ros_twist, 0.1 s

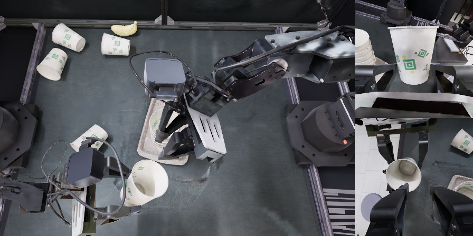R -121 5 301, -33 64 -69, 94 16 -30, 29. L -183 59 206, 4 -87 -49, -97 -15 20, 56. Camera -244 0 711, 40 -5 -92, -2 -100 5

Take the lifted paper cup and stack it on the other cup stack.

right_twist: {linear: {x: 0.004, y: 0.001, z: -0.009}, angular: {x: 0.00, y: 0.00, z: 0.00}}
right_gripper: {position: 0.030}
left_twist: {linear: {x: 0.002, y: -0.009, z: 0.004}, angular: {x: -0.03, y: 0.02, z: 0.00}}
left_gripper: {position: 0.045}
